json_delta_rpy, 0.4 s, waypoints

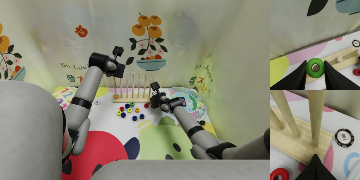R 618 -52 23, 67 36 -65, 47 -88 0, 0. L 645 138 218, 67 -24 -70, -35 -94 -1, 27. Base. Camera 67 60 667, 70 0 -71, 0 -100 1

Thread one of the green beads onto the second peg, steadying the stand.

{"right": {"rotation": {"roll": 0.0, "pitch": -0.1, "yaw": 0.0}}, "left": {"position": {"x": -2.6, "y": -2.2, "z": -29.6}, "rotation": {"roll": -1.5, "pitch": -3.9, "yaw": 2.7}, "grip": 0.27}, "base": {"forward": 0.0, "left": 0.2, "turn_left": 0.0}}
